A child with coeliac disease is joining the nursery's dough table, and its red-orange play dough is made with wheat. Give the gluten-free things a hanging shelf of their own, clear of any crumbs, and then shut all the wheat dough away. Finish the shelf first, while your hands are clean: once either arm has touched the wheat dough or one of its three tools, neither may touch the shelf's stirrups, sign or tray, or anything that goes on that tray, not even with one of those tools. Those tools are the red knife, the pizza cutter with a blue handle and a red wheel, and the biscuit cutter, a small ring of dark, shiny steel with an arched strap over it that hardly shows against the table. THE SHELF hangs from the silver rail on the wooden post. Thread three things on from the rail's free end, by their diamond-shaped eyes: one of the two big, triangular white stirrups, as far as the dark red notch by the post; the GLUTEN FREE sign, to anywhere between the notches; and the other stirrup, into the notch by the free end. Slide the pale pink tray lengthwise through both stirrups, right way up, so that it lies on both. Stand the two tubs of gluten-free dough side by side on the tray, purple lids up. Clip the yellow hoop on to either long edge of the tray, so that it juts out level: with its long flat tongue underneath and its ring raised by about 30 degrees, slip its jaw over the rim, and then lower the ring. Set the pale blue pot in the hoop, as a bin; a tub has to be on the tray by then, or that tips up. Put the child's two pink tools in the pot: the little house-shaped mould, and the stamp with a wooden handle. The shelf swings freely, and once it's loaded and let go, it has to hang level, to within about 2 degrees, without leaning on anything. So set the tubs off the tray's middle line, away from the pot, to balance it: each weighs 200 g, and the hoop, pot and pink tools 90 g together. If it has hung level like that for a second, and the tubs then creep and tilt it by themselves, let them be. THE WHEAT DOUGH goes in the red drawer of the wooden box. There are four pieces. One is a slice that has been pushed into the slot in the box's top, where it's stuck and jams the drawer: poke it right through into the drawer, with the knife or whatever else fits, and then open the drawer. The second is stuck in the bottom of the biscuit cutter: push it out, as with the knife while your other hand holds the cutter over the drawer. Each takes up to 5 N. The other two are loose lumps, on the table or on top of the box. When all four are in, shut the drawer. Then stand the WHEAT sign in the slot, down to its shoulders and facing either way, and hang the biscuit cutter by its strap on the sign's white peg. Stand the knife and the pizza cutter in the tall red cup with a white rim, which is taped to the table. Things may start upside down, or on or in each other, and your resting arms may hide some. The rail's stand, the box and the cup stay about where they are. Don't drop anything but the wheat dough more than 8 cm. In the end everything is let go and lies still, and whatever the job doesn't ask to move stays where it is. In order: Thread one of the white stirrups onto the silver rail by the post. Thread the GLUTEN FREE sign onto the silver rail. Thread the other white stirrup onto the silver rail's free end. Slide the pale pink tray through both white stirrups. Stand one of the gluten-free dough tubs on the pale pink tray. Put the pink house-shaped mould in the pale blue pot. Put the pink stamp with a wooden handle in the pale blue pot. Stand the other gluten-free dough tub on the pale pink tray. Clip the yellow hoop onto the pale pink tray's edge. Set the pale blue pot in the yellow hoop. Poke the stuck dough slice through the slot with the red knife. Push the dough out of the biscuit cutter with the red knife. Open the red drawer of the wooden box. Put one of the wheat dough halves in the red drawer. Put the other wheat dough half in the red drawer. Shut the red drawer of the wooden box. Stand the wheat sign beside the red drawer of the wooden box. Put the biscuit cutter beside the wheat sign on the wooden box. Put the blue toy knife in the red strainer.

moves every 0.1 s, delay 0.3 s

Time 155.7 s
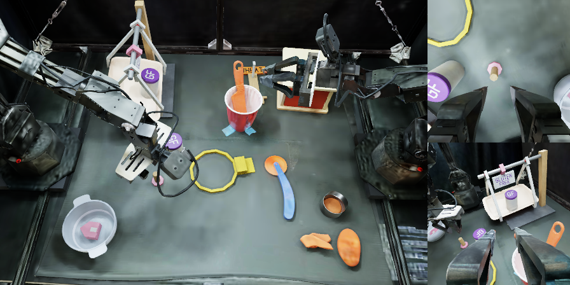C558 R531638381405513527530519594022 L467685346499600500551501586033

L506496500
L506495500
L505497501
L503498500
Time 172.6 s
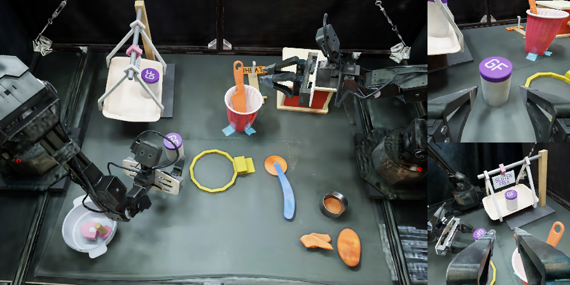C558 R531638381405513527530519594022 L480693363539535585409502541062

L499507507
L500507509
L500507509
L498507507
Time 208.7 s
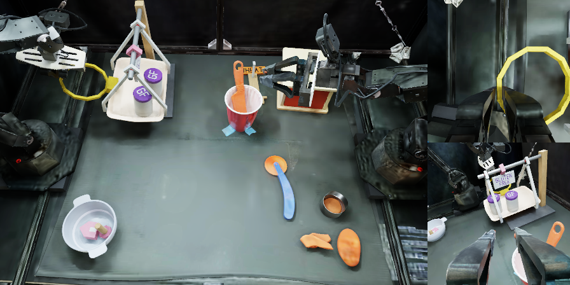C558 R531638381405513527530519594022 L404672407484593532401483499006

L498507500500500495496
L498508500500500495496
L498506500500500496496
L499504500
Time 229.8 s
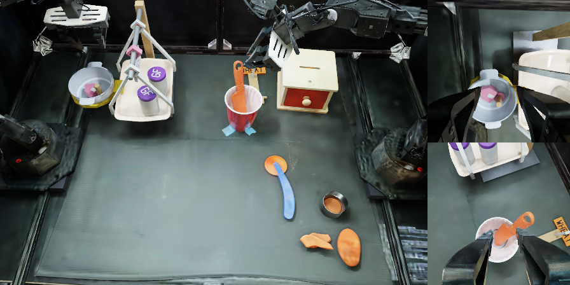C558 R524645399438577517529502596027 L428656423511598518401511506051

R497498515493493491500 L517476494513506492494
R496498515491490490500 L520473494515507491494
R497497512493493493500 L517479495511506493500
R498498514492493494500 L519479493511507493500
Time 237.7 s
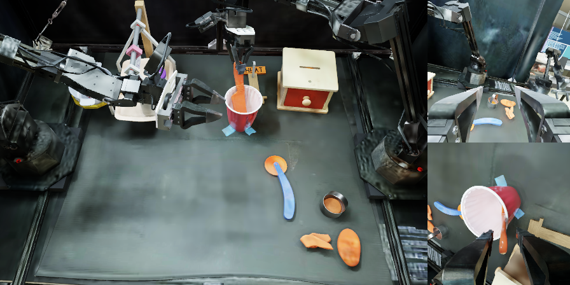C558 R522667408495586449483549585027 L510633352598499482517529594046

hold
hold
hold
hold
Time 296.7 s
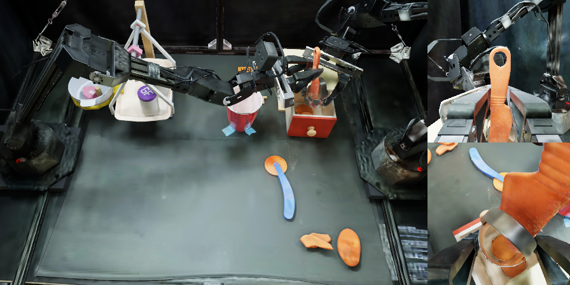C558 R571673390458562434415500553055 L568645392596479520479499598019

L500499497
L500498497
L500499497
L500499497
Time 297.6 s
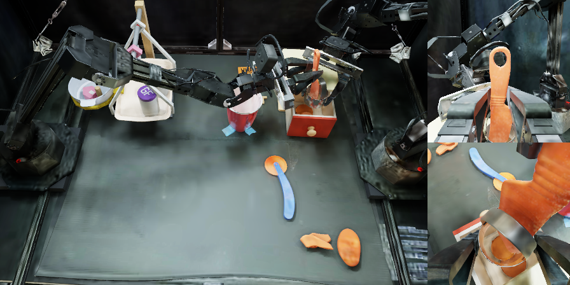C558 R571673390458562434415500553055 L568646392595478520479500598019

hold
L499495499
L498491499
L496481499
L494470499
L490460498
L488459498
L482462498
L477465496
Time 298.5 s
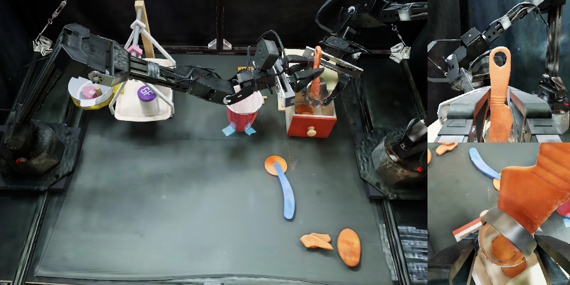C558 R571673390458562434415500553055 L568640392596479520480500598019

R501497494501497500490 L471471495502497502490
R502494489501495500490 L466476493504495503490
R505491478502488500490 L462489492506491506490
R507491467502483500490 L459500492508489508490
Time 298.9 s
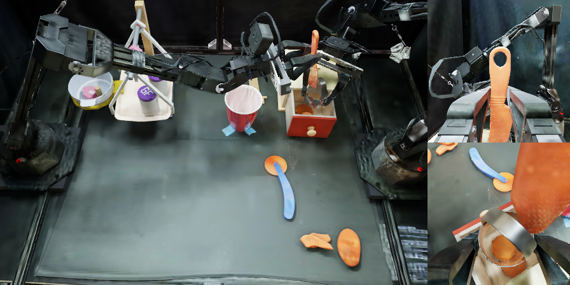C558 R571673390458562434415500553055 L561630391596479521479500598019

R506494472501486499490 L469503494506491507490
R507498472500486498490 L470509495505491507490
R509501469499484498490 L466516497507490509490
R509502471499485498490 L469516498506491508490
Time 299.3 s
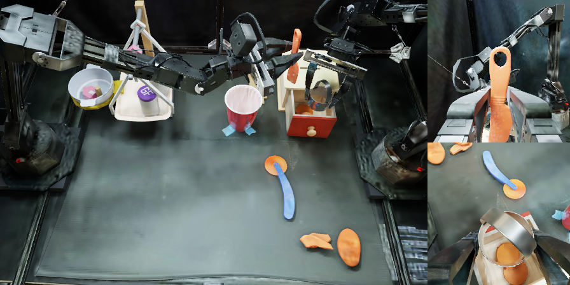C558 R572669382468564430408497540055 L550629388595485529469489594019

R510504468499483498490 L470519496506490509490
R512507465498481498490 L469524497508489511490
R509506472498485498490 L477519498506492508490
R510509471498485497490 L483515499504494506490
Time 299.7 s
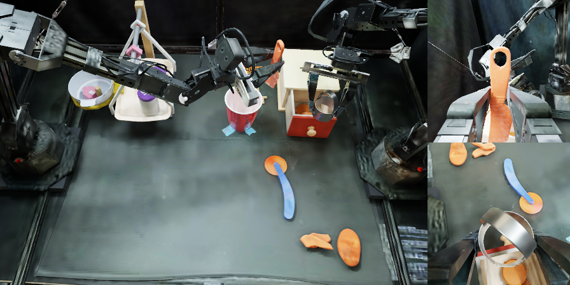C558 R575669374481565426403498523055 L540634387592491539460477589019

R512512467498482497490 L486514501504495506490
R514515461498477498490 L490510501502496504490
R515517460498476498490 L493505500
R516520461499477498490 L496502499
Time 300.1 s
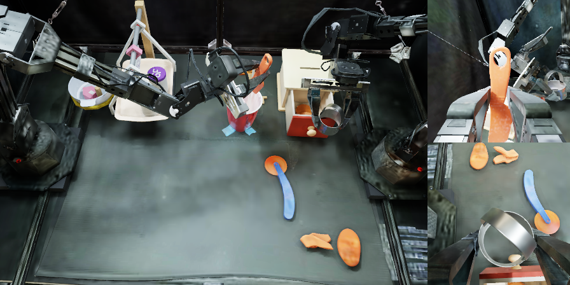C558 R577671364498564423400499503055 L534641386589497546455467583019

R517522462499477497490 L496502500
R518524463499477497490 L497502501
R519525464498477497490 L497502500
R515517477499485497490 L497501500
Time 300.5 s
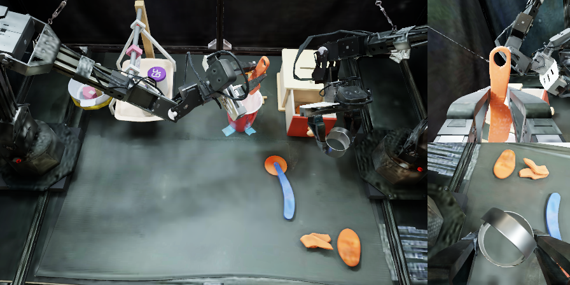C558 R581676351519564425403499474055 L533641386588497548454467583019

R515518479499486497490
R515520479500485498490
R515519479500485498490
R514518482500487498490
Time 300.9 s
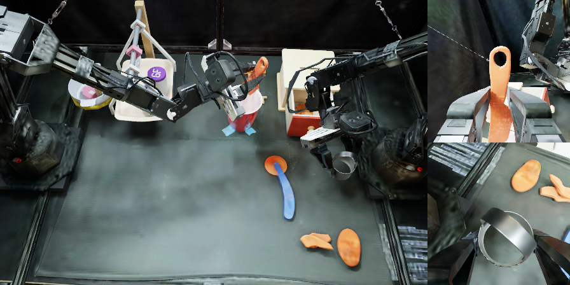C558 R585682342535563430411499454055 L533642386588498548454466582019

R513516487500490498490
R512514489500491498490
R511512491500492497490
R511511492500493497490
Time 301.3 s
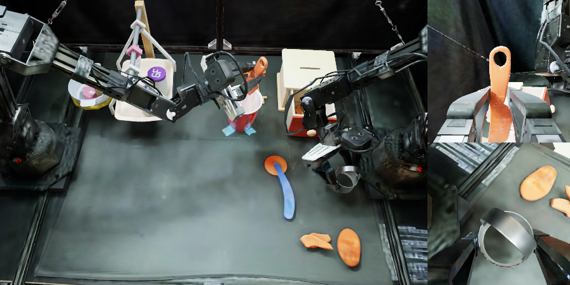C558 R587688336545564437420498440055 L532642386588498548454466582019

R510510493500494497490
R511509494500495498490
R511509494500495498490
R509509494500495498490
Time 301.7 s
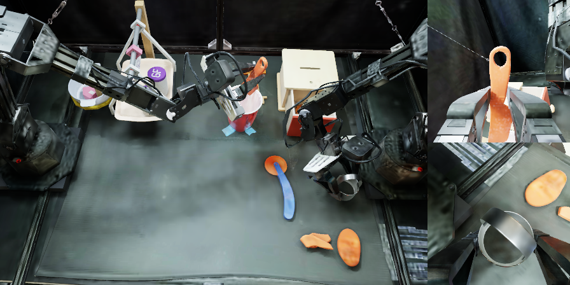C558 R589691334550564441425498434055 L532642386588498548454466582019

R509507496500496497490
R509505498500498497490
R508503499
R508503499
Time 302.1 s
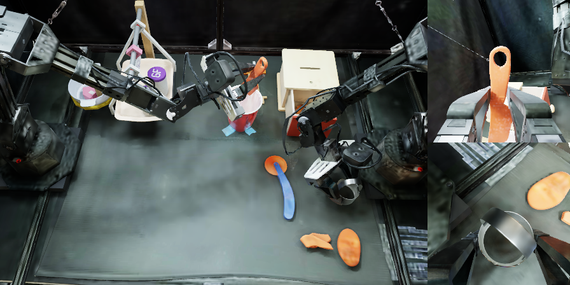C558 R589693332552564443428497431055 L532642386588498548454466582019

R508503499
R508503499
R506502499
R504501500
R502501500
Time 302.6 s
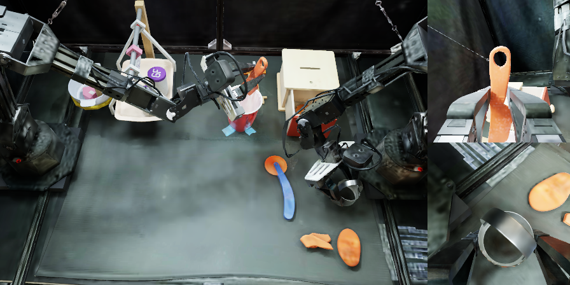C558 R590693332553563444428498430055 L532642386588498548454466582019

hold
hold
hold
hold
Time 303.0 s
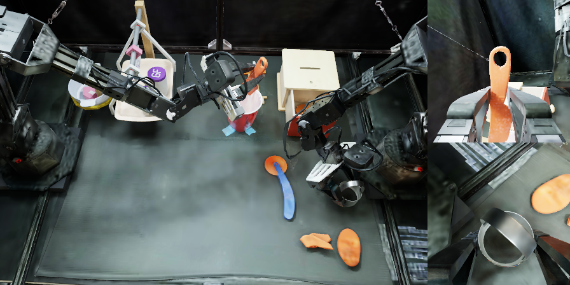C558 R591694332554563444428499430055 L532642386588498548454466582019

R500504500 L501505500
R500508500 L500511500500500501490
R500514500 L501525500499500502490
R500519500 L501540500498499504490
R499516500 L501546501498499505490
R500511500 L500543502498499504490
R500506499 L500535503498499503490
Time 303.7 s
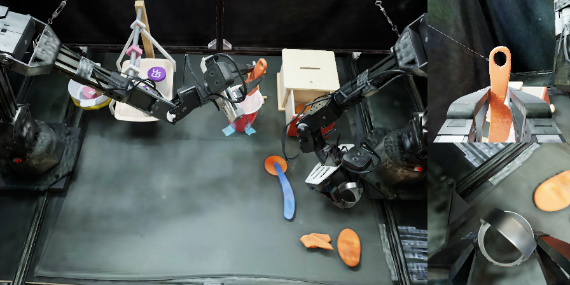C558 R591699332554563444429499430055 L532648386588499548454466582019

R500503499 L499530503
L498527504
L498525504
L498522506
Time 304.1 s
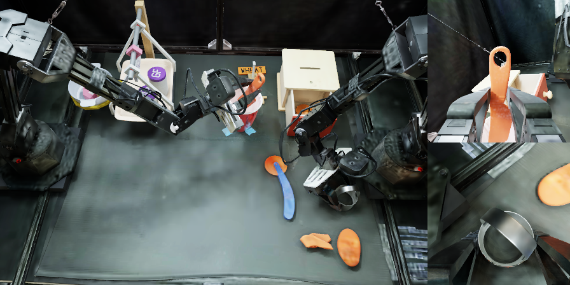C558 R591701332554563444429499430055 L532657386587501549454467583019

L497518507
L497517508
L497517508
L497519507
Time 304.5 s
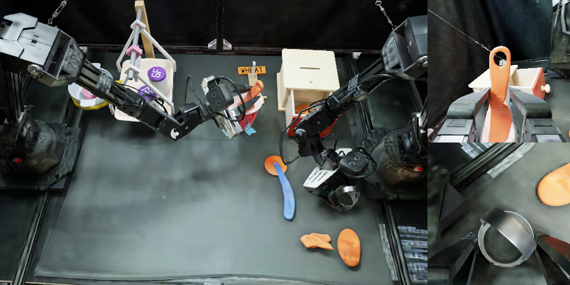C558 R591701332554563444429499430055 L532661386588501548455467583019

L497517507
L498515507
L498514506
L498512506
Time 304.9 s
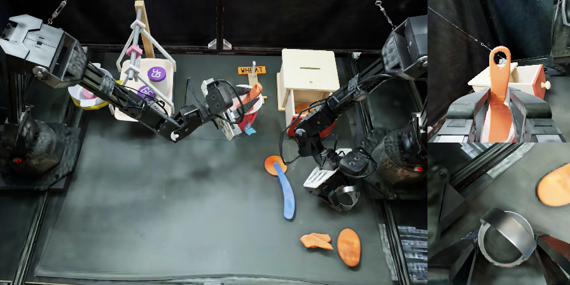C558 R591701332554563444428499430055 L532664387588501548455467583019

L498511506
L498510506
L498510506
L498507506
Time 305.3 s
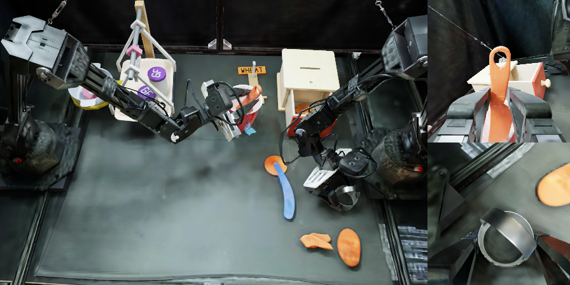C558 R591701332554563444428499430055 L532665387588501548455466583019

L498504504
L499502501
hold
hold
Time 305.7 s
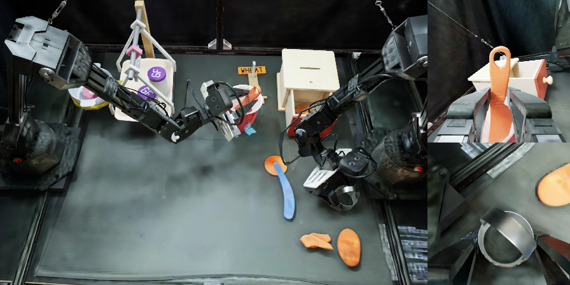C558 R591701332554563444428499430055 L531667388587503549454466582019

hold
hold
R500500500500500500514 L500500500500500500537
R500500500500500500508 L500500499500501500537
R500500501500500500506 L500500500500500500529
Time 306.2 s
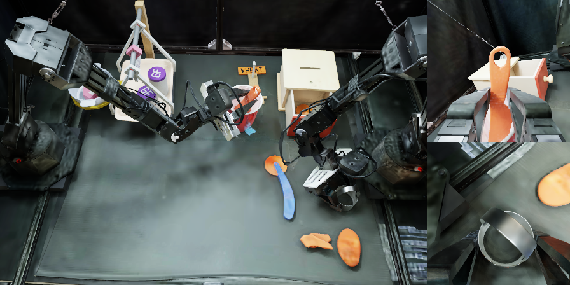C558 R591701332554563444429499430056 L531667388587503549454466582022

L500500500500500500509
hold
hold
hold
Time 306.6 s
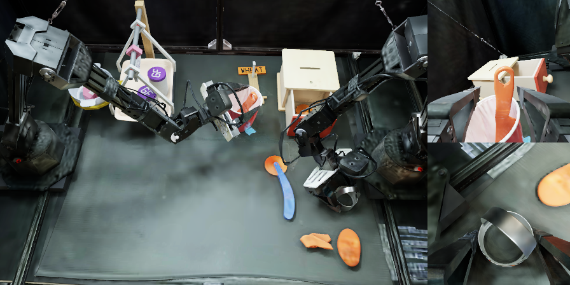C558 R591701332554563444429499430062 L531667388587503549455466583054

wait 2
R498498502
R496496504 L498500499
R491491508 L493500496
R485486512 L488499492
R480483515 L482494487
R479482516 L479490482
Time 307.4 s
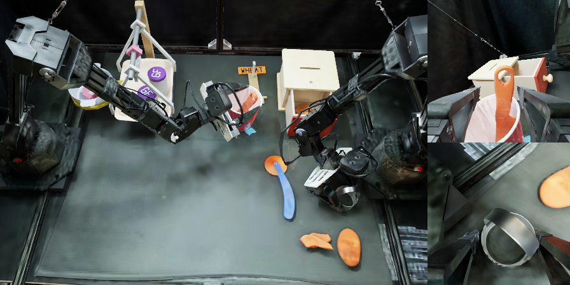C558 R592700333556561444429500429062 L530668388587504549455466582054

R477482513502498504500 L476485476
R475483509503495506500 L473483473499500499500
R478486505503495506500 L477484476
R479488498504493507500 L478482474
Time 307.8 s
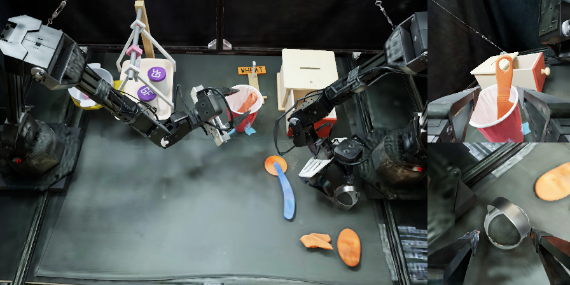C558 R587695337556561444429500429062 L523668384587504550455465582054

R477489492504491508500 L477480473501499499500
R475488487505489510500 L475478470
R480490490504492508500 L482484476
R481491487503492508500 L482484477
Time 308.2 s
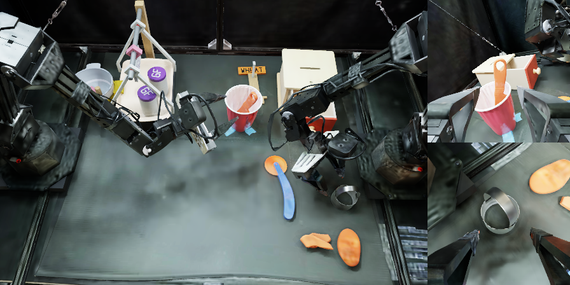C558 R581691338557566451435499424062 L515663376586504551454466582054

R479492483503491510500 L479482477
R477491477504489511500 L477479470
R481492482503492509500 L483485476
R482493480503492510500 L482485478
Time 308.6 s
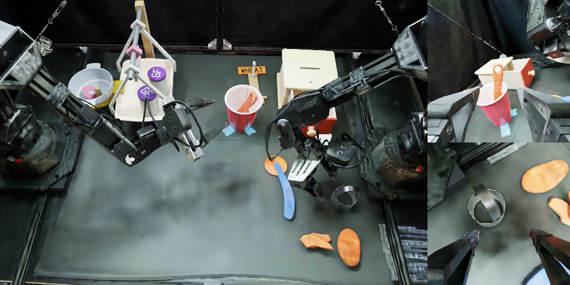C558 R575689333556573462446498416062 L507657366586504551453466581054

R480494477503491512500 L479482478500501499500
R479493471503489513500 L477480471
R480493466504488514500 L480484474
R481494466504488515500 L484488481
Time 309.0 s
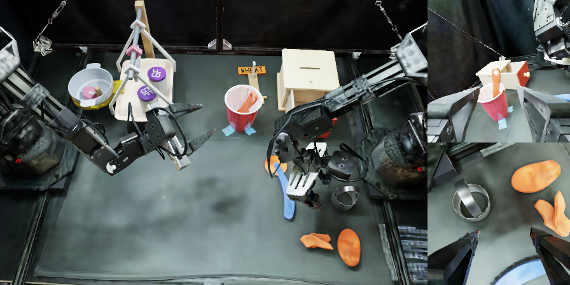C558 R572688328554579470454497411062 L501652360586503551453466582054

R483495469503490513500 L489492488
R485497474502491512500 L494496493
R487500478502493510500 L497498495
R490501480502493509500 L499499497
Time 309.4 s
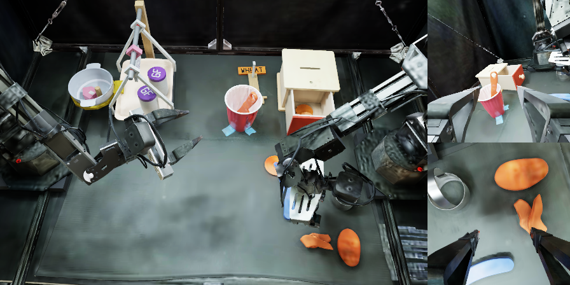C558 R568688318547587482469497405062 L495647353587503550454467582054

R491501482502494507500 L500499497
R491500485501496507500 L500499497
R491499488501497505500 L500499497
R492499489500497505500 L500499497
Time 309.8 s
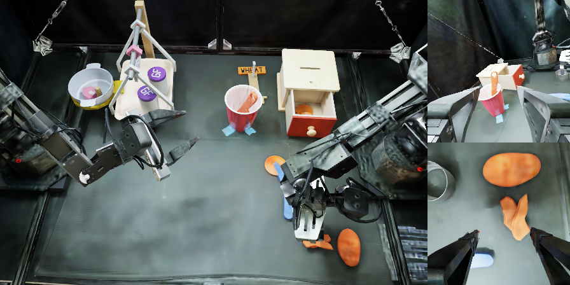C558 R566690312541591489477499403062 L494647352586503550454467582054

R493501488501497505500 L500499498
R493501487501497505500
R493500488500497505500
R493499491499498504500
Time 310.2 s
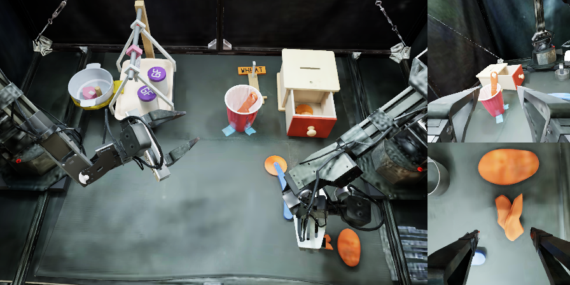C558 R566691310538592493481500402062 L494647352587503550454466582054

R493497493499500504500
R493496494499500503500
R494496494
R494496494
